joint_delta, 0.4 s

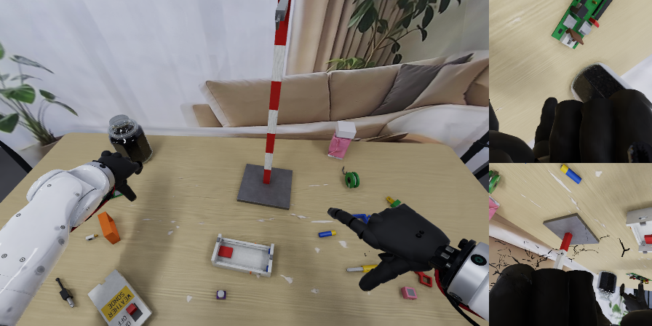R joints -149 -20 114 -132 -52 -1 -1, 342 -238 196, 9 41 -91, -95 -24 -20, 97, tips -39 -76 210, -22 -215 207, -4 -128 129, 4 -129 100, 23 -132 101. L joints 73 -62 -78 -80 93 -13 -27, 565 347 95, 4 4 -100, 99 14 4, 70, tips -43 113 201, -25 202 197, -21 139 96, -6 135 87, 10 128 81. Camera 161 -12 621, 68 1 -74, 0 -100 -1

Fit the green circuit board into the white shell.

L464477477572509561469504t500500500i500500500
